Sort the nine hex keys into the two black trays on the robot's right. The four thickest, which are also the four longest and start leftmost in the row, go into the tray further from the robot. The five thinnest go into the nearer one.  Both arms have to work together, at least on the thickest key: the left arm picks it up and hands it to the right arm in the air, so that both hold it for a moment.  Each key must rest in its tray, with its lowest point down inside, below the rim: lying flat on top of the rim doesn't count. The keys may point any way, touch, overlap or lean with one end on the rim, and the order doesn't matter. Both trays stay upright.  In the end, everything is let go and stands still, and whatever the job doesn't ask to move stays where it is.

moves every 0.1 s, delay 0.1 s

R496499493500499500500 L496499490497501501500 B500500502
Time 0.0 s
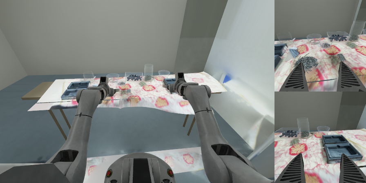C534 R570612437503541591600495499119e555591283 L455619437501550586600500499119e438592279 E500533

R493498487499498500500 L492499480495502501500
R487499478498496500500 L486497467491502502500
R483498472498494500500 L482499456488503502500
R478499464498493500460 L478498450489503501460
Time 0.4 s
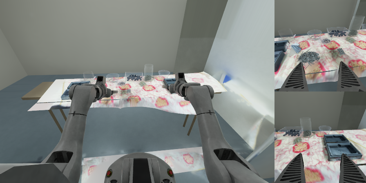C534 R568610432502542591600494501119e555592280 L452619429502557582600501497119e435592279 E500533

R486501476499496500460 L484498469491500501460
R485501474498495500460 L485500465488500502460e417454503
R478498464498493500460 L482499453482499500460e403438506
R474498457498492500468 L464497432476496502460e378403503
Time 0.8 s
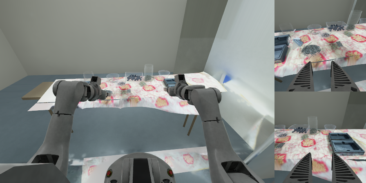C534 R562609421495544590599494508064e557596273 L448619416505564577600500493065e426590276 E500533

R474500455497491500491 L453495415471493502483e358347498
R474499455497491500500 L442495398466490501500e361311493
R474498455497492499500 L423504382459483499500e375296489
R473499455497492499500 L401517365452475499500e394290483
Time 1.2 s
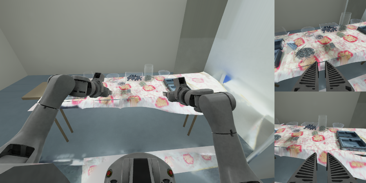C534 R551606402484546587598494521032e562599262 L457612414512565575599501483023e406575279 E500533

R474498455497491500500 L385526356447468498500e414291479
R474498455497491500500 L374529352445462498500e433297476
R478499455496492499500 L360528356445456498500e451311472
R482499456495494498500e565490499 L348521365447450498500e467330469
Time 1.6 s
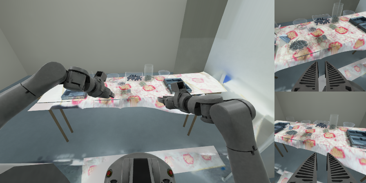C534 R540605385472547583594496534032e569601253 L462613398515577561598498478023e389546282 E500533

R481497451495493497500e559489499 L350510378452447496500e480356466
R477494443495491497500e551488494 L366502388457446494500e490374467
R475494441496490497500e542489490 L383495397461447492500e497390469
R476495444497491497500e532491488 L397491402464447490500e501401472
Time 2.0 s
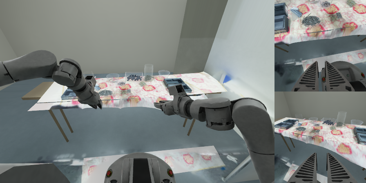C534 R532603370465552578591497542032e583599251 L444620379502592539600499496023e385518283 E500533

R484497460498493498500 L406487407466447490500e505410473
R489498473499495499500 L415483414469448491500e508418476
R492499481499497499500 L422479426473450492500e510428478
R494500485e519492497 L429475442479455495500e510438481
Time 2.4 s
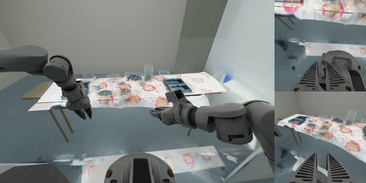C534 R525602355459554573586497551032e591596248 L432624362501599514598496522023e387502283 E500533

R497500493e525489497 L442474461485463497500e509451484
R499501497 L458474483492474498500e503471484
L483478509501490500500e500487490
Re507496500 L498492505
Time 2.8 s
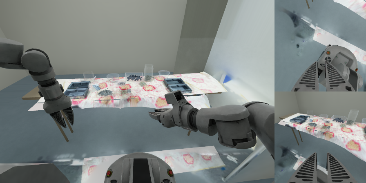C534 R524602352459555573586496551032e597594248 L415619349503600497583499556023e389490279 E500533

Re507497500 L501498501
L501498500
hold
hold
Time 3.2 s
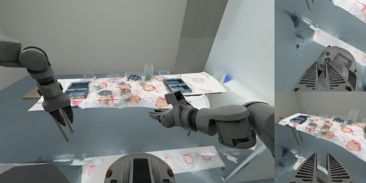C534 R524602352459555573586496551032e598593248 L415618350503600498582499557023e388489279 E500533

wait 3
L500500500500500500500 B505500501
B510499502
B515498502
B519498502
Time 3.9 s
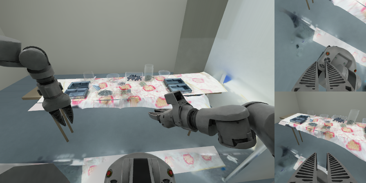C534 R524602353459555573586497551032e598593248 L415618350503600498582499557023e388489279 E500533

B521497502
B522497502
B522496502
B522496502
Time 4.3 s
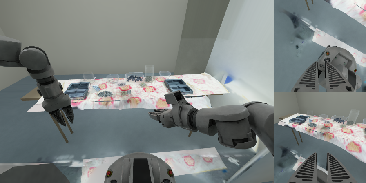C533 R521600354459555573586497551032e595591250 L412616353503600498583499556023e385487281 E500533

B522496502
B522496503
B522495503
B522495503
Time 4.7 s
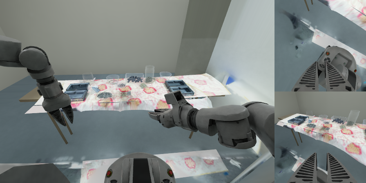C534 R521601354459555573586497552032e596592250 L412617352503600498582499557023e386488280 E500533

B522495502
B522496502
B522496502
B522496502
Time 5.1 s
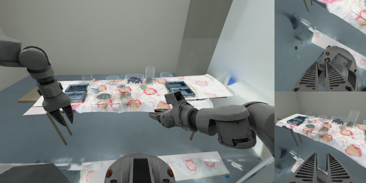C533 R521601353459555573586497551032e596592249 L412617350503600498582499557023e386488279 E500533

B522496503
B522496503
B522495503
B522495502
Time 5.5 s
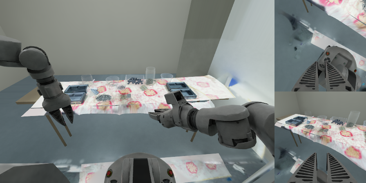C533 R523599354459555573586497551032e597590249 L414615352503600498582499557023e388486280 E500533

B522495502
B522496502
B522496502
B522496502
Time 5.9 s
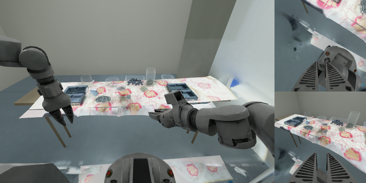C533 R522602354459555573586497551032e596593249 L414618352503600498583499556023e387489281 E500533

B522496502
B522495503
B522495503
B522495503
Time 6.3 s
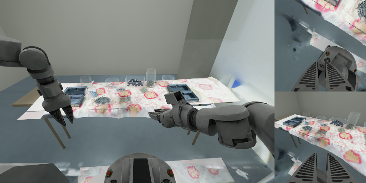C532 R524598354459555573586497551032e598589249 L415614352503600498582499557023e389485280 E500533

B522496503
B522496502
B522496502
B522496502
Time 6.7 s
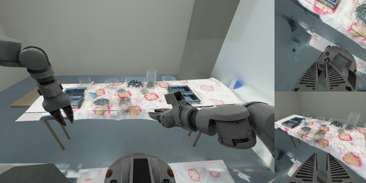C533 R519600355459555573586497552032e594591250 L411616352503600498582499557023e385487280 E500533

B522495502
B522495502
B522495503
B522496503
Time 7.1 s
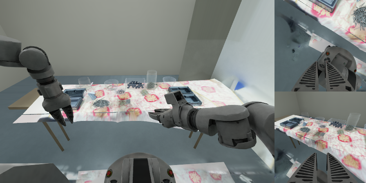C533 R524603352459555573586497551032e599594247 L415619349503600498582499557023e389490278 E500533

B522496503
B522496502
B522496502
B522496502
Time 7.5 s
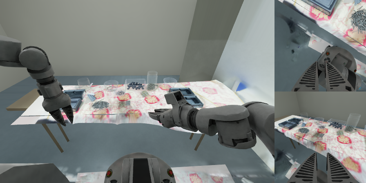C534 R523597352460555573587497550032e596589246 L415613351503600498583499556023e387484280 E500533

B522495503
B522495503
B522495502
B522495502
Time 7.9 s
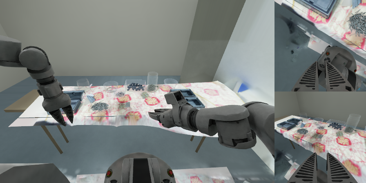C533 R525600352458555572585497552032e601591248 L417616349503600498582499557023e391487277 E500533

B522496502
B522496502
B522496503
B522496503
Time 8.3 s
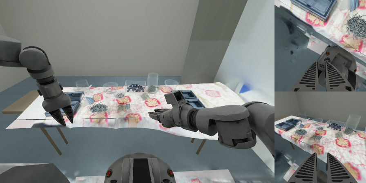C533 R525598354458555572585497553032e602589251 L417614350503600498581499558023e391485278 E500533

B522495502
B522495502
B522495502
B522496502
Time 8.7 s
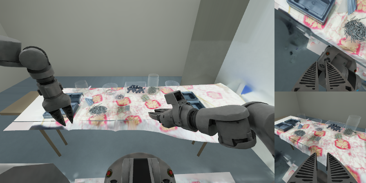C533 R524602354459555573586497551032e598593249 L415618352503600498582499557023e389489280 E500533

B522496503
B522496503
B522496503
B522495502
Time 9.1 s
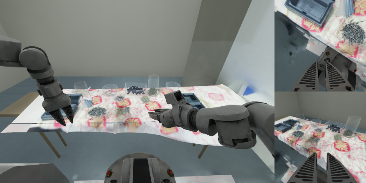C533 R524602355459555573586497551032e599593250 L415618352503600498582499557023e389489281 E500533

B522495502
B522495502
B522495502
B521496503
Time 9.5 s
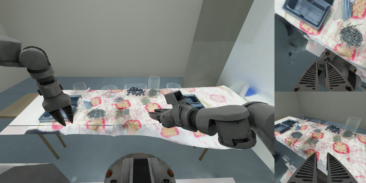C533 R522603356459555573586497552032e597594251 L413619353503600498582499557023e387490281 E500533

B521496503
B521496502
B522496502
B522495502
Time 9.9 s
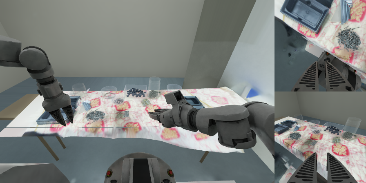C533 R524601354459555573586497551032e598592250 L415617352503600498582499557023e389488280 E500533

B522495503
B522495503
B522495503
B522496502
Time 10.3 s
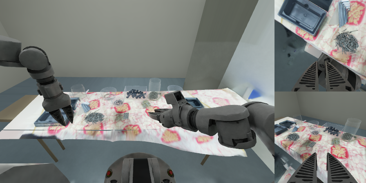C534 R521603354459555573586497551032e596594249 L413618351503600498582499557023e386490280 E500533

B522496502
B522496502
B522496503
B522495502
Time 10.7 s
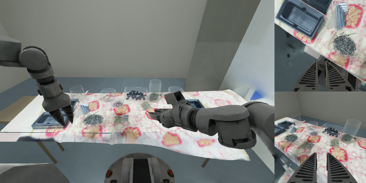C533 R521600355459555573586497551032e596591250 L412616352503600498582499557023e386487281 E500533

B522495502
B522495502
B522495503
B522496503
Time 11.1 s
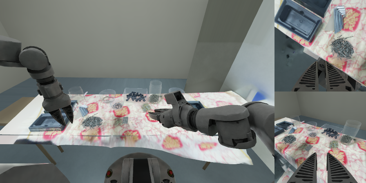C533 R523599356459555573586497551032e597590251 L414615354503600498582499557023e388486282 E500533

B522496503
B522496502
B522496502
B522495502
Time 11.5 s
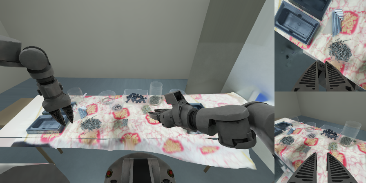C533 R522601354459555573586497551032e596592249 L413616352503600498582499557023e386488280 E500533

B522495502
B522495503
B522495503
B521496502
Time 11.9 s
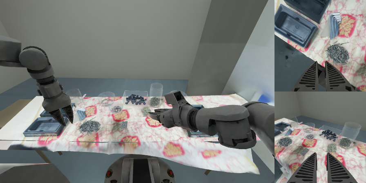C533 R522603358458555572585497552032e597594254 L413619355503600498582499557023e387490284 E500533

B521496502
B521496502
B522496503
B522495503
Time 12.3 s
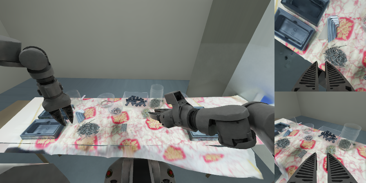C533 R523603355459555573586497551032e598594251 L415619353503600498582499557023e389490281 E500533

B522495503
B522495502
B522495502
B522496502
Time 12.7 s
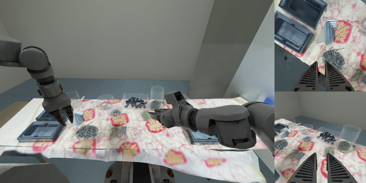C533 R520602352458555572585497553032e596593249 L411617348503600498581499558023e386489276 E500533

B522496503
B522496503
B522496502
B522495502
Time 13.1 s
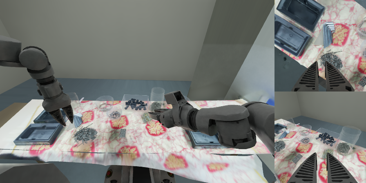C532 R523600356458555572586497552032e598591252 L414616353503600498582499557023e388487282 E500533

B522495502
B522495502
B522495503
B522496503
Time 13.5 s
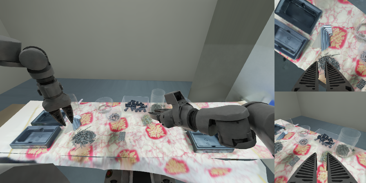C533 R518603355458555572585497552032e593595251 L409619352503600498582499557023e383490281 E500533

B522496503
B516496502
B512497501
B507497500
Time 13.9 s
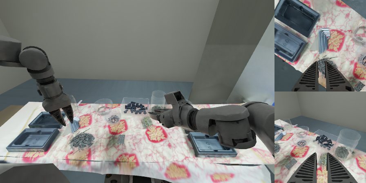C533 R522606352457555572585497553032e599597249 L413622348503600498581499559023e389493275 E500533

hold
hold
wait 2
L499512499500500500494
L498524499500499500494
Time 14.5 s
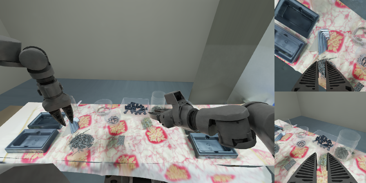C533 R522606352457555572585497553032e599597249 L414623347503600498581498559022e389494276 E500533

L495537497
L495544497499499501500e506512520
L497538497e506511518
L496529497
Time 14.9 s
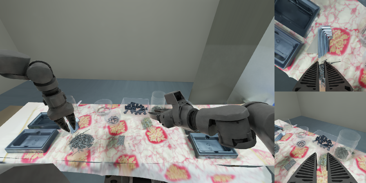C533 R522606352457555572585497553032e599597249 L413637347504600498580498560017e390497280 E500533

L497515499
L498505499
L499500502
L499499502
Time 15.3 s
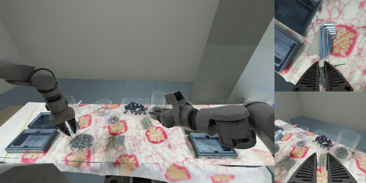C533 R522606352457555572585497553032e599597249 L413642346503600497580499560017e390499283 E500533

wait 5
L499503500
L499507500
L499507500
L498505501
L498504502
